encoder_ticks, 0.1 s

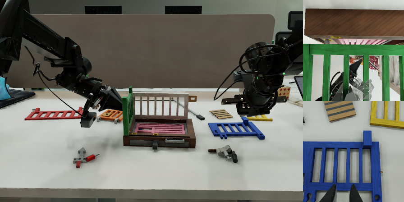R joints 8 99 62 -11 6 5, 456 -256 68, 65 -1 -76, 1 -100 2, 18. L joints -9 130 106 -56 60 -101, 440 88 95, -6 -87 -49, 100 -7 0, 6. Camera -228 17 343, 95 0 -32, 0 -100 0
2141,3177,2751,1928,2116,2103,18,1945,3527,3259,1414,2727,904,6

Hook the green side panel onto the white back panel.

2141,3177,2751,1928,2116,2103,17,1947,3538,3279,1418,2725,896,0
